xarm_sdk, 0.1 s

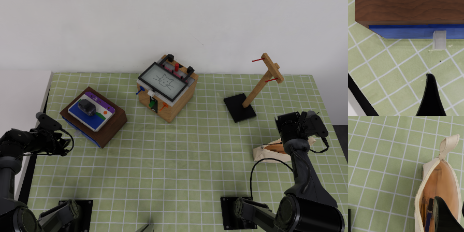R 227 -493 172, 8 -59 -81, -99 -16 1, 22. L 251 347 117, 44 -23 -87, -53 -85 -4, 37. Camera -9 4 851, 44 -8 -90, -2 -100 7
right.set_servo_cartesian([227.3, -493.3, 171.9, 179.1, -36.2, -80.5])
right.set_gripper_position(190)
left.set_servo_cartesian([250.8, 346.7, 116.9, -177.7, -29.7, -32.9])
left.set_gripper_position(313)

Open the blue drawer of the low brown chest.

right.set_servo_cartesian([226.5, -491.3, 178.3, 179.6, -35.9, -81.0])
right.set_gripper_position(200)
left.set_servo_cartesian([262.2, 345.4, 106.0, -180.2, -29.8, -35.5])
left.set_gripper_position(309)
